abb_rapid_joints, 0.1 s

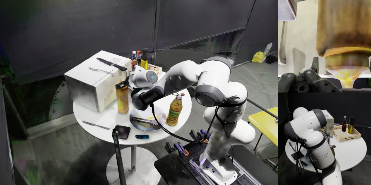R joints -79 -21 108 -136 19 193 9, 614 287 239, 80 15 -59, -19 98 -1, 76. Camera -372 732 1031, 67 -39 -63, -50 -86 0
MoveAbsJ [-79.0,-21.3,108.5,-135.8,19.1,192.5,8.6], vmax, fine, tool0;
g_MoveTo 75.9;

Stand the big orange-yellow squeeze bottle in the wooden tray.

MoveAbsJ [-79.1,-20.7,108.6,-135.1,19.2,191.9,8.6], vmax, fine, tool0;
g_MoveTo 34.8;
